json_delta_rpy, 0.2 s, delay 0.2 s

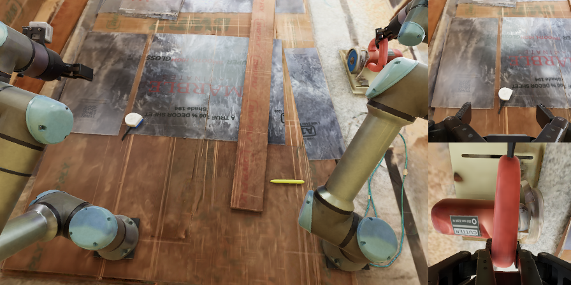R 842 -647 169, 36 -1 -93, -5 100 -3, 30. L 373 456 424, 48 -1 -88, -2 -100 -1, 88. Camera -120 36 992, 46 3 -88, 4 -100 -1

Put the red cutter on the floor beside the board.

{"right": {"position": {"x": 0.9, "y": -0.8, "z": -3.1}, "grip": 0.00}}
